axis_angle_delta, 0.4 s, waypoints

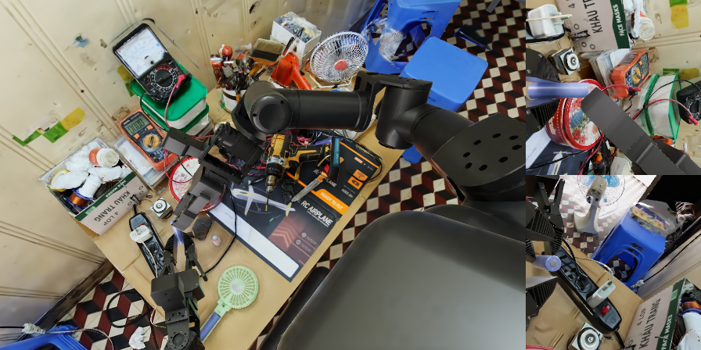R 424 -8 161, 17 77 -62, 57 -59 -57, 37. L 403 27 122, 72 -59 -37, -64 -77 -1, 18. Camera 160 28 856, 24 -31 -92, -80 -60 0

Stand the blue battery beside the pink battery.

right position: 0.3 0.7 -0.8; rotation: -0.92 -0.15 -0.36 0.2; gripper: 3.8
left position: 0.0 0.1 0.2; rotation: -0.72 -0.63 -0.29 1.9; gripper: 0.0
